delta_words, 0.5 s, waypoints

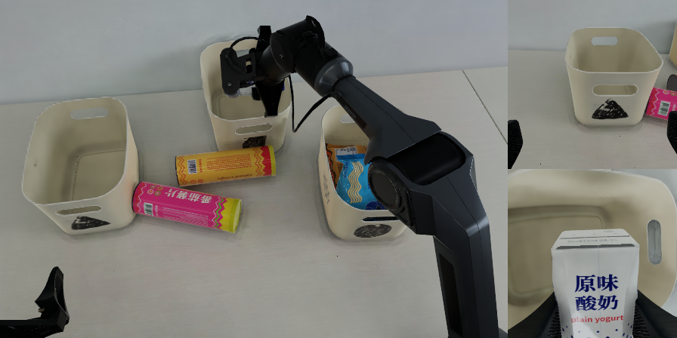R 4 539 591, -27 80 53, -7 -57 82, 45. L -333 537 178, -14 29 95, 98 -7 16, 105. Camera 728, 0 82 57, 100 0 0

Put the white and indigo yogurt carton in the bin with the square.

R left 20 down 46 away 80 tipaway 9 tipleft 3 close 45 L right 0
